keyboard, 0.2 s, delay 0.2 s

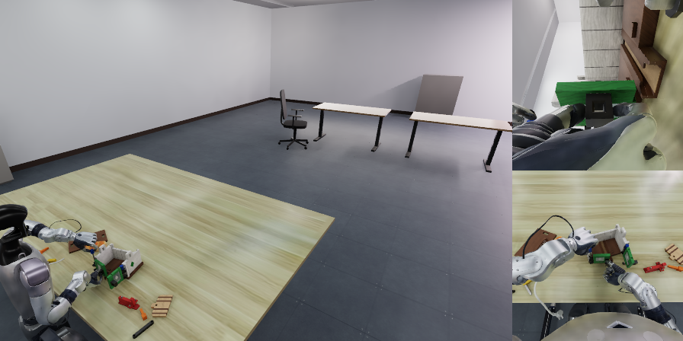R -798 1048 1078, 3 2 100, -3 100 -2, 23, tips -5 78 133, -2 115 132, -11 81 87, -26 81 86, -39 85 77. L -846 957 1134, 10 99 1, 96 -10 25, 15, tips 4 82 131, 2 112 132, 12 82 88, 27 82 88, 40 85 79. Camera 1109, 0 41 91, 100 0 0

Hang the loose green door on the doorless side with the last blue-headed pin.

R> x23 L> f2 x15
